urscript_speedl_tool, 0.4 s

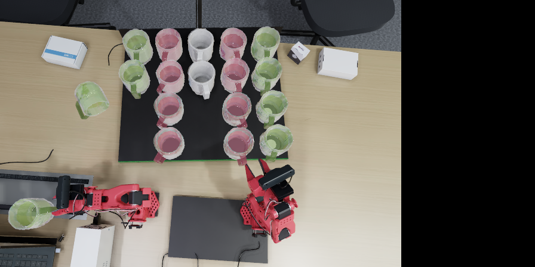R 148 730 98, -32 60 73, -92 -1 -40, 36. L -432 808 -6, -88 46 -4, -5 0 100, 35. Camera 919, 0 97 25, 100 0 0

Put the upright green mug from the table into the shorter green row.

speedl(in_tool([0.000, 0.000, 0.000, 0.00, 0.00, 0.00]), a=5) # right
rq_move(175) # right
speedl(in_tool([0.001, -0.029, 0.007, 0.11, 0.01, -0.06]), a=5) # left
rq_move(176) # left
